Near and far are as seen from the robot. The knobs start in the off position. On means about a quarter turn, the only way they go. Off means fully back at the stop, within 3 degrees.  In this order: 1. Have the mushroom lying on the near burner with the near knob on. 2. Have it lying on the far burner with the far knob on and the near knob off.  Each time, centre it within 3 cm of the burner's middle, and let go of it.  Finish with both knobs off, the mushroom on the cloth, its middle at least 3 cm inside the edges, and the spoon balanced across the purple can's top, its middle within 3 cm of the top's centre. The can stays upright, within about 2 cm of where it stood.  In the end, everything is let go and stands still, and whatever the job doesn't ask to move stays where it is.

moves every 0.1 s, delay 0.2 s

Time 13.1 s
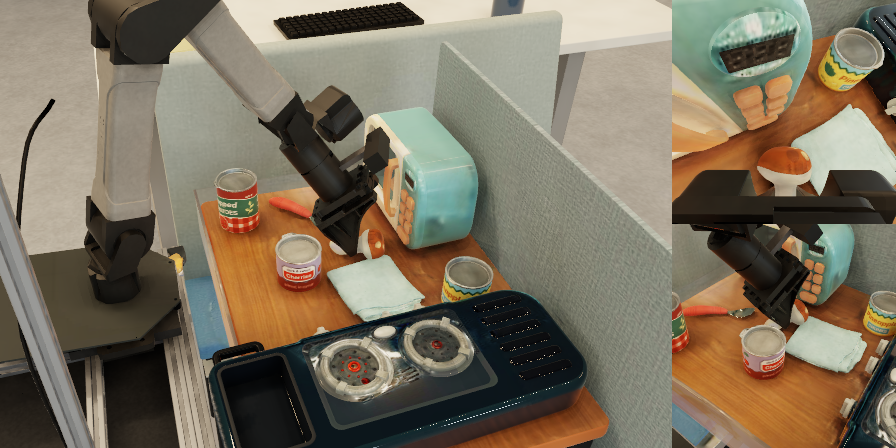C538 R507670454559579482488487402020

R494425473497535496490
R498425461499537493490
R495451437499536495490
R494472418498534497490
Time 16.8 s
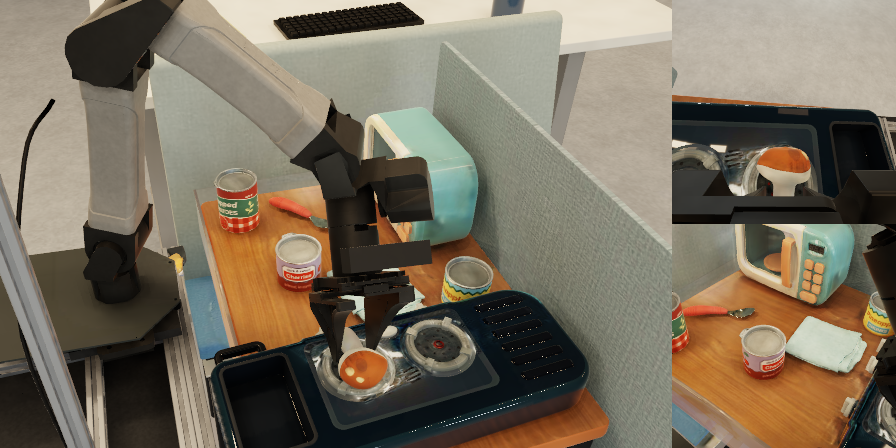C538 R506655387512576436406487468042

R501499502
R489493513499501503500
R478487523497503507500
R466488536484499518500
R458490541472496528500
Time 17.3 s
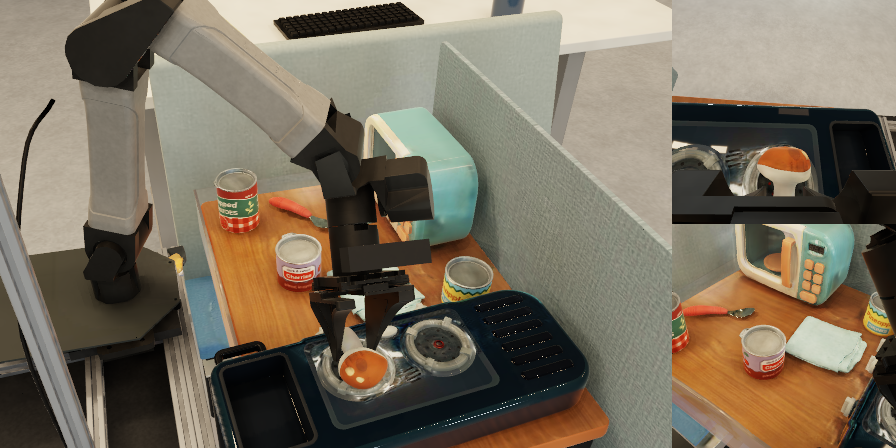C538 R505655389511576435406486468042

R461503536464493534500
R465514523459493535500
R476520505466495526500
R488519496474496516500
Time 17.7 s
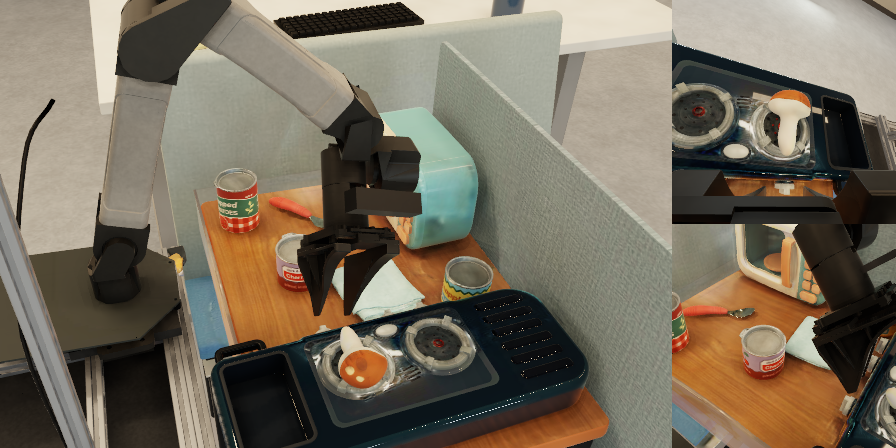C538 R497659408501559419418454465042

R501510491485497506500
R508504491491498501500
R509498492494498499500
R509497493495498500500
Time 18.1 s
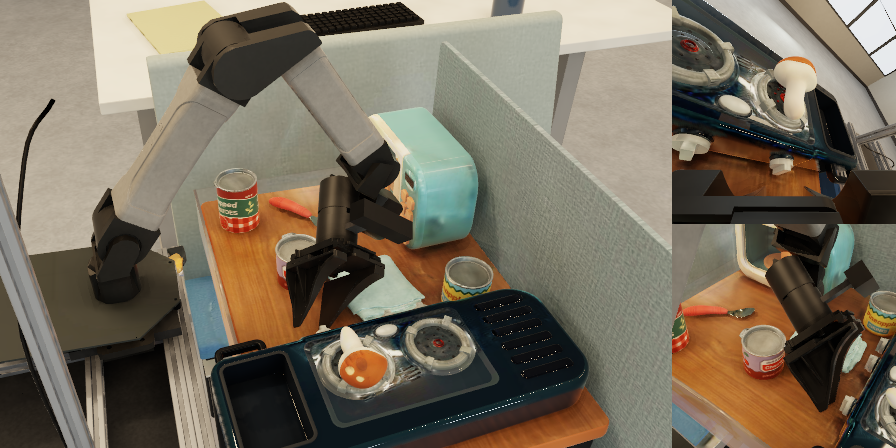C538 R492666408496544410426438474042

R507498494496498501500
R506498495496498501500
R506498495496498501500
R506498495496498501500
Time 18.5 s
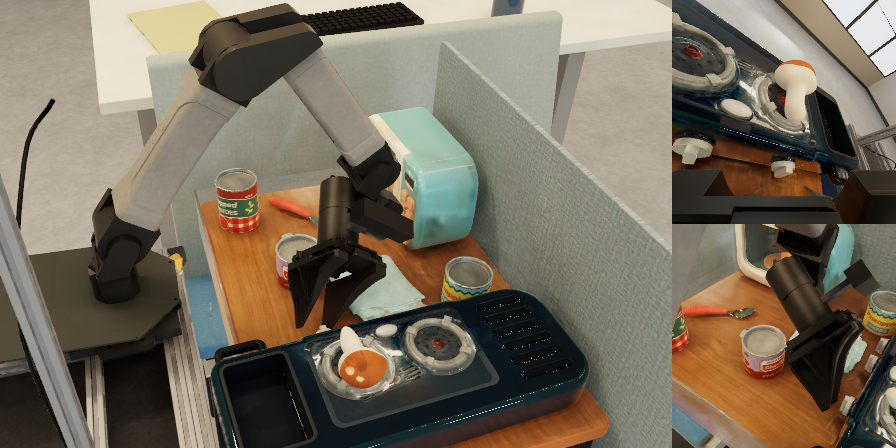C538 R493666408497543410425439474042

R504498495497498502500
R501498496497499502500
R499498496
R499499497
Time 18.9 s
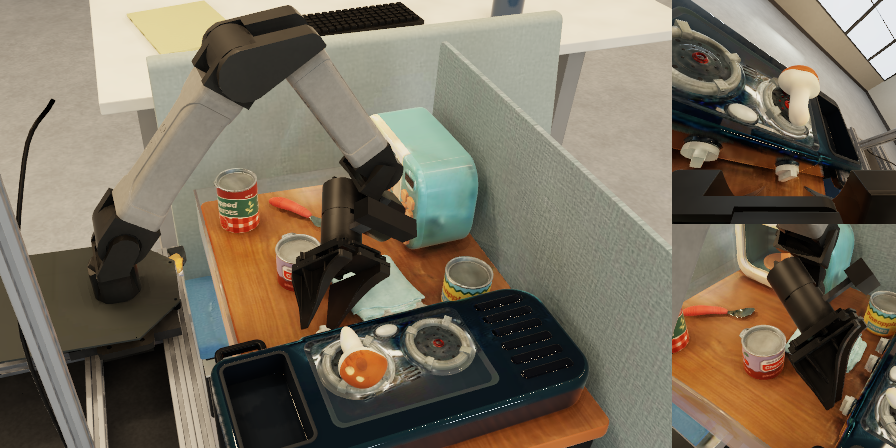C538 R495666407499541409425439474042

R498499498
hold
hold
hold
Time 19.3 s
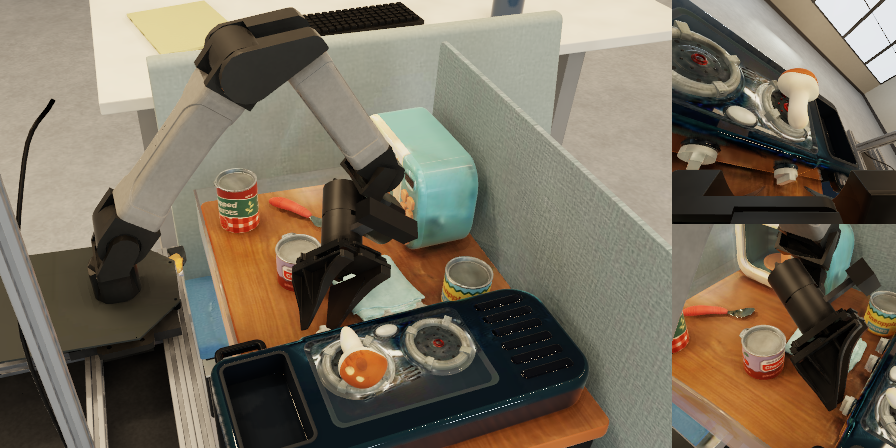C538 R494665406498539408426437475042

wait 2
R503499496
R507498491501501500500
R507499489
R508499490
R507500495
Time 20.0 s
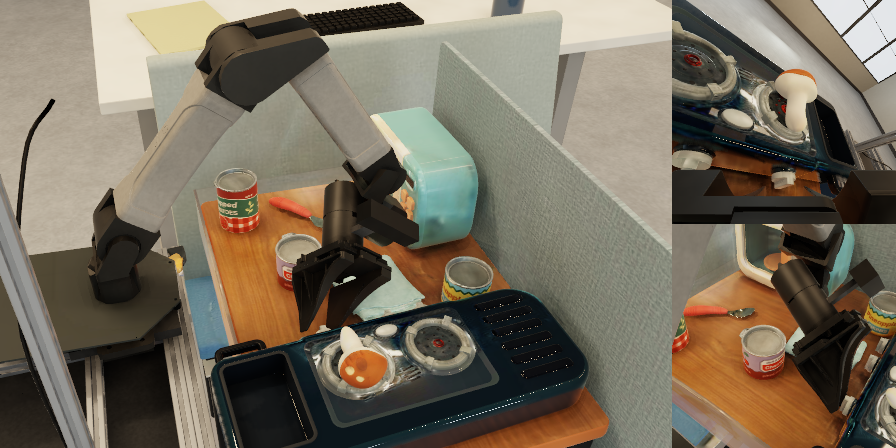C538 R494665404495539408427436477042

R507501499
R506500501501499497500
R506500501501499497500
R505500501501499497500
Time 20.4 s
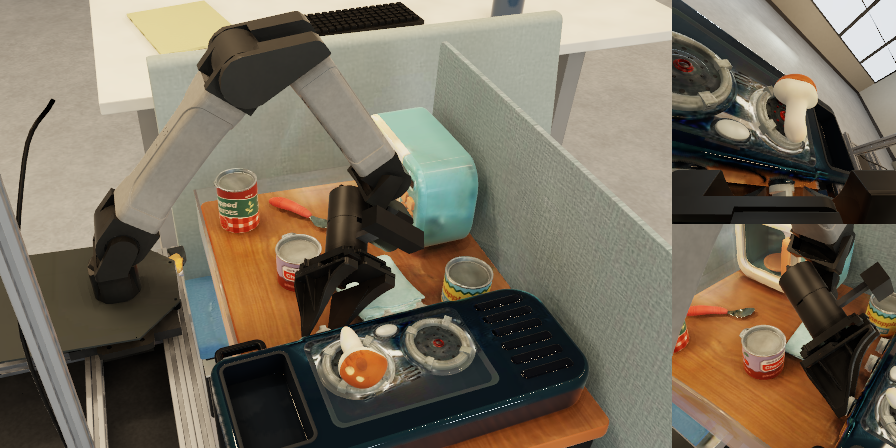C538 R495665402495539408427435477042

R505500501501499497500
R505500501
R504499501
R503499501
R502498501
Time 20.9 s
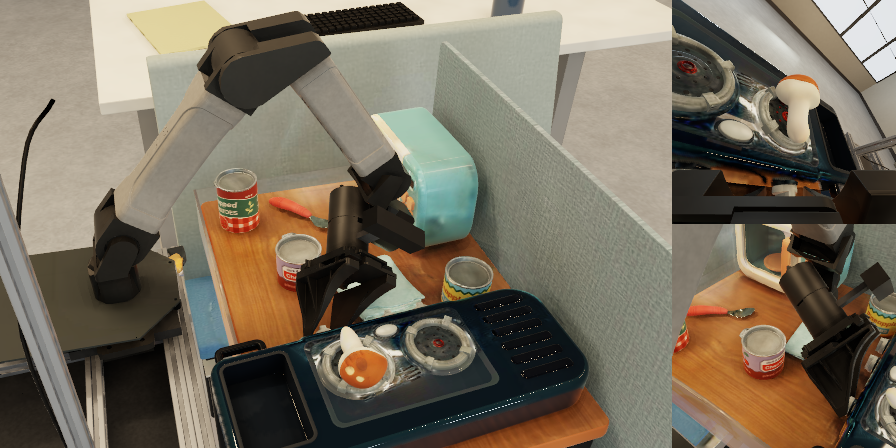C538 R496666402496540408427436476042

R501498501
R501498500
R501498500
R501498500
R500498500
hold
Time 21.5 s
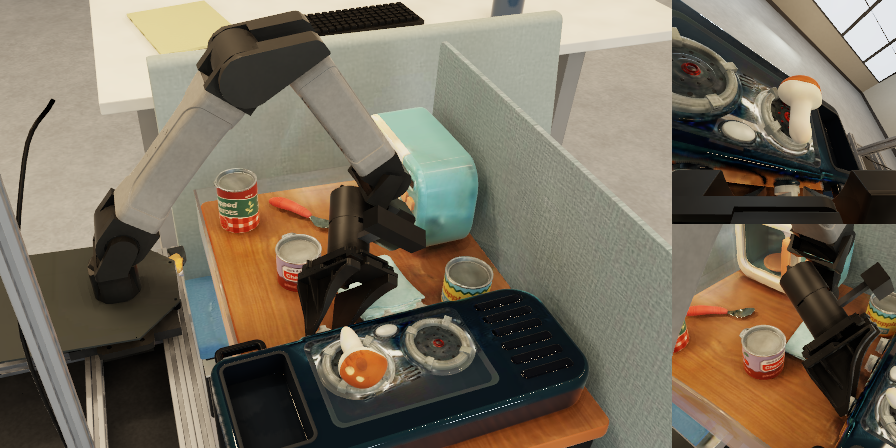C538 R496665403497540408426437475042

hold
hold
hold
R499500500500500501480
R499500500500500501480
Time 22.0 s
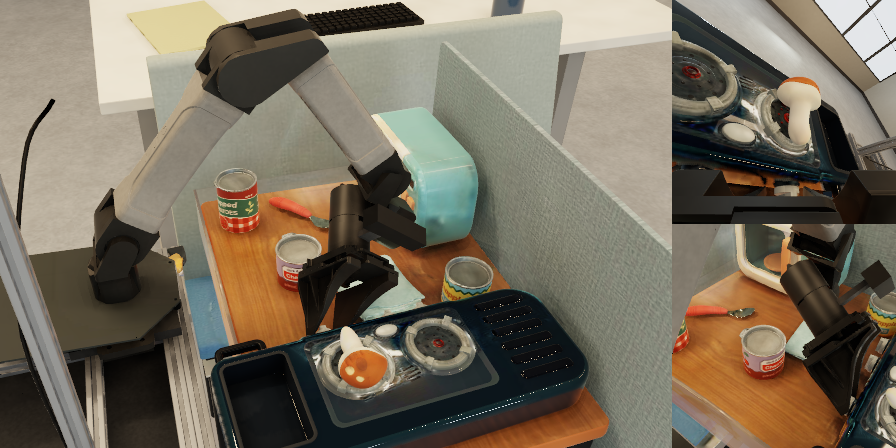C538 R496665403497540408426438475042

R499500500500500501491
hold
hold
hold
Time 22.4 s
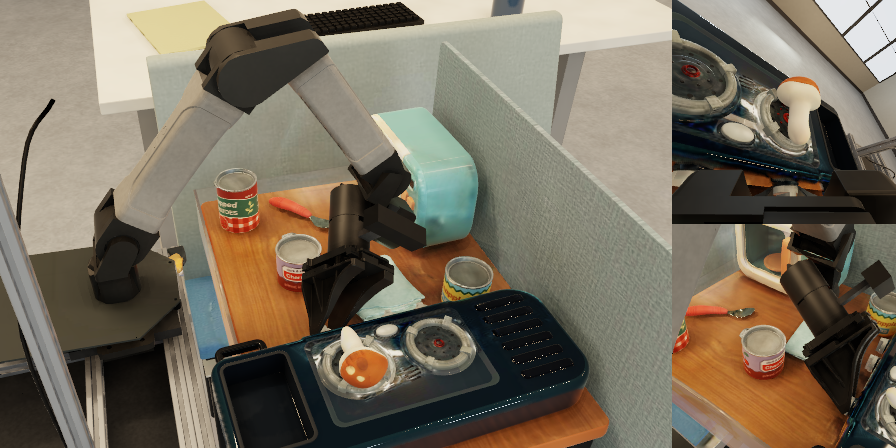C538 R496665403497540408426437475025

R507500502504500488500
R515498505508500476500
R516498505510500469500
R517498506510500467507
R515498505509500469500
R514499505509500470500
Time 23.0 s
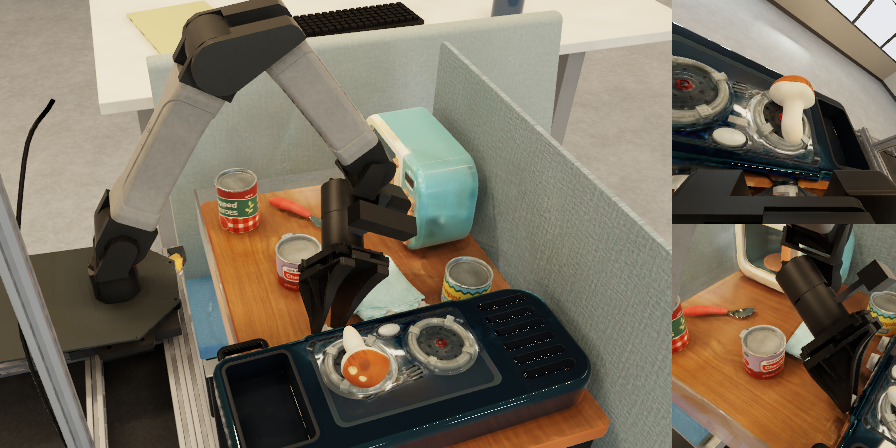C538 R498664403506547412414458471025

R514499505509500470500
R514498505509499469500
R513498505509499470500
R513498505509500470500
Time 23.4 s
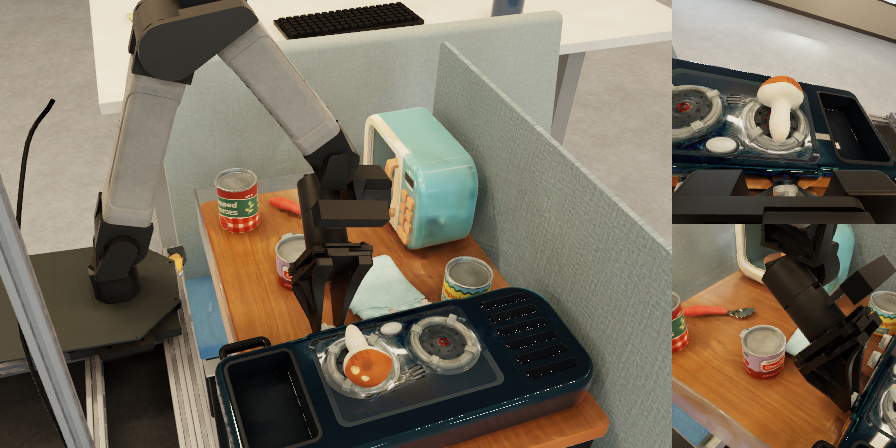C538 R498664403519551416406484469025

R514498505508500470500
R514497505507500470500
R514496505507500469500
R514494504507501467500
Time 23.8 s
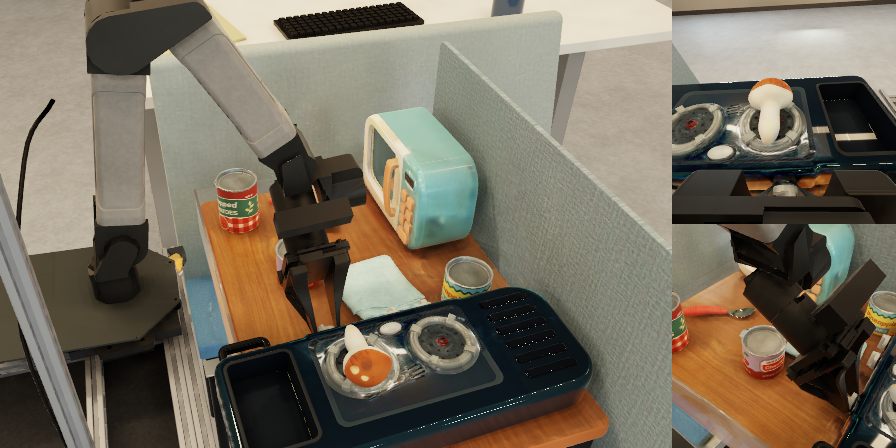C538 R498665403532551420406511469025

R514492504507502466500
R514491504506502466500
R514491504506502466500
R514491504507502465500
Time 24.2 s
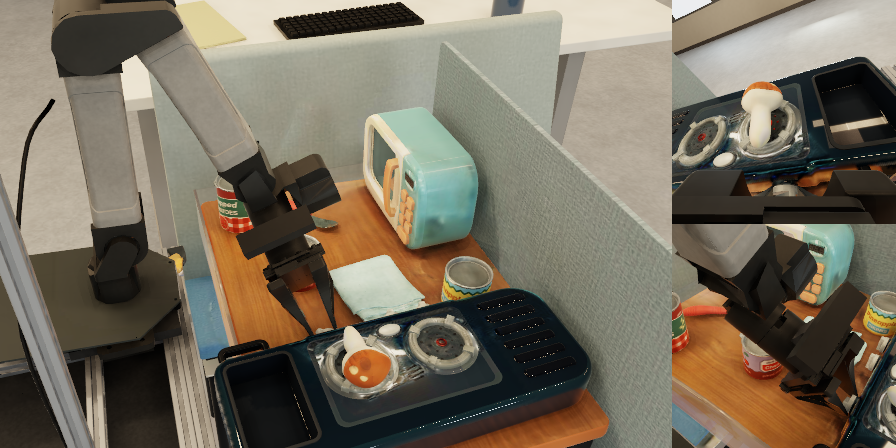C538 R498665403544546423412537471025

R511492504507502466500
R509493504507502468500
R504497503505502476500
R499501501504501483500
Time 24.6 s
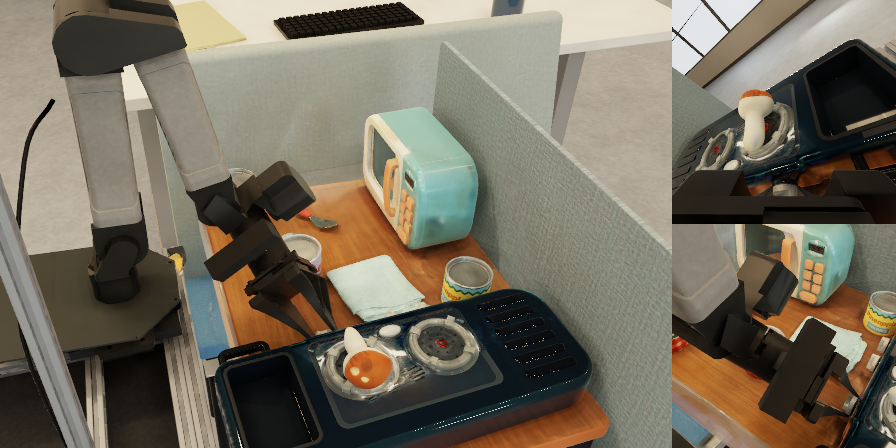C538 R499665403554536424425561475025

R499501502503500489500
R499501502502500494500
R499501502501500497500
R498502502
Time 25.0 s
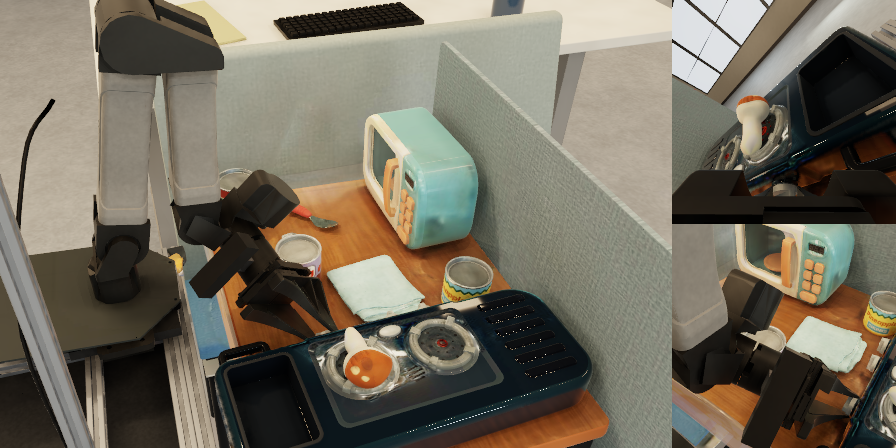C538 R499665403558531425433571478025

R498502502
R498502502
R498502502
R498502501
